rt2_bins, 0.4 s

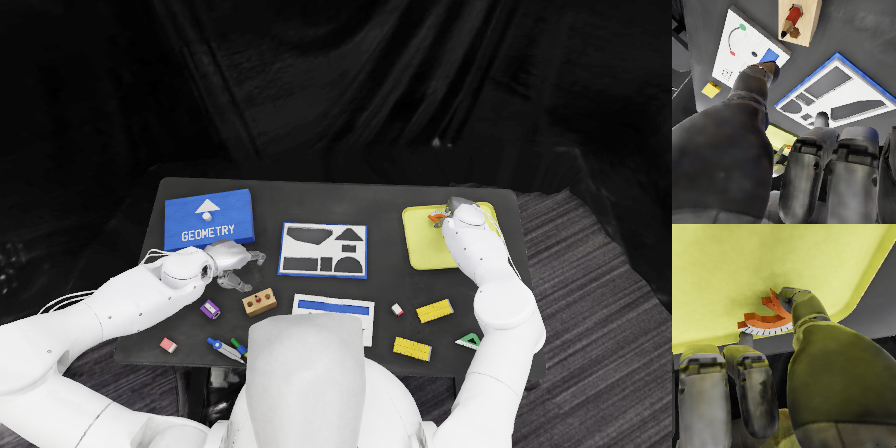R 622 -371 34, 8 11 -99, -77 64 1, 47, tips -49 -69 201, -48 -127 200, -22 -77 99, -3 -78 93, 16 -85 82. L 409 191 154, -6 -20 -98, 96 -29 0, 59, tips -55 59 200, -56 128 199, -28 75 100, -8 77 94, 9 86 86. Camera 78 -28 1154, 43 -1 -90, -1 -100 0

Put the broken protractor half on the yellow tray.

0 128 128 123 128 128 128 161 128 128 128 128 128 128 128 128 128 128 128 128 128 128 128 128 128 128 128 128 128 93 128 128 128 128 128 128 128 128 128 128 128 128 128 128 128
